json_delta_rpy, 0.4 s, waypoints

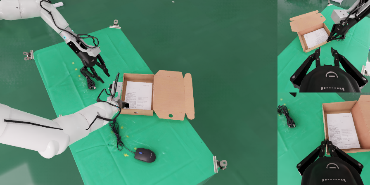R 525 -32 34, 38 49 -78, 79 -62 0, 6. L 499 69 146, 32 -62 -72, -89 -46 0, 46. Camera 246 -690 1122, 30 50 -82, 86 -51 0

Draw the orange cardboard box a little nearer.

{"right": {"position": {"x": -3.6, "y": 9.4, "z": 17.4}, "rotation": {"roll": 0.3, "pitch": -0.2, "yaw": 1.3}, "grip": 0.23}, "left": {"position": {"x": 0.0, "y": 0.0, "z": 0.1}, "rotation": {"roll": 0.0, "pitch": 0.0, "yaw": -0.1}, "grip": 0.42}}
